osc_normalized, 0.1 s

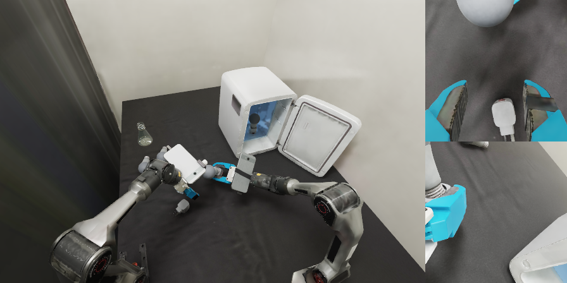R 429 36 71, 53 76 -38, 81 -33 48, 35. L 307 141 113, 37 -28 -89, -77 -63 -12, 63. Camera -130 76 869, 68 -3 -73, -2 -100 3

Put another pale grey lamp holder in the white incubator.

[0.041, -0.135, 0.023, 0.047, 0.043, -0.108, 1.00, -0.073, 0.082, -0.068, -0.029, 0.037, 0.107, 0.07]
